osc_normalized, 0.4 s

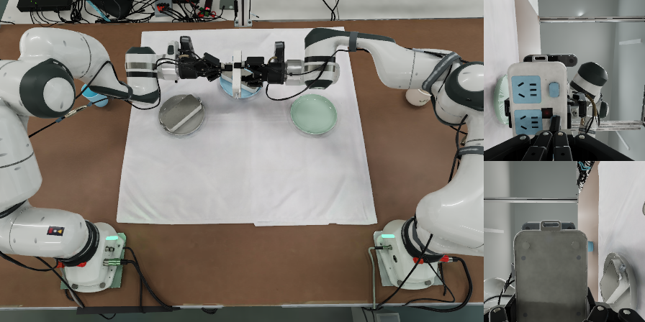R 570 41 186, 7 100 -3, 1 -3 -100, 71. L 572 65 207, -5 -100 4, 0 4 100, 1. Camera -95 18 1033, 36 1 -93, -1 -100 -1

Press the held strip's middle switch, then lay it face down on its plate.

[-0.006, 0.006, 0.000, 0.001, -0.002, 0.003, 0.31, 0.000, -0.002, -0.001, 0.000, 0.000, 0.000, 1.00]
